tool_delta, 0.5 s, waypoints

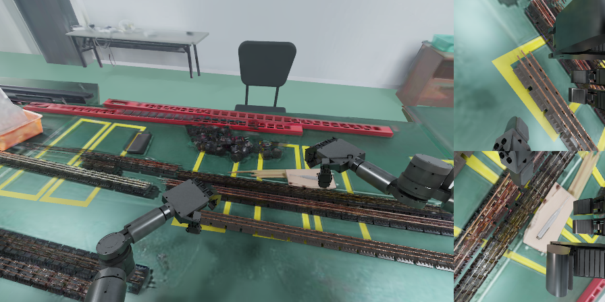R 336 571 532, -1 100 0, -16 0 -99, 78, tips -59 -48 146, -81 -137 145, -57 -156 143, -6 -90 64. L -94 641 406, -1 100 -7, 31 7 95, 83, tips -60 68 139, -76 159 130, -54 186 129, -11 105 32. Base. Camera 697, 0 66 75, 100 0 0

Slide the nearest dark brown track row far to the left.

R500500500500500500502t500500500i500501500m500501500r500500500 L493531531500501504504t500500500m500499500r500500500 B500500500
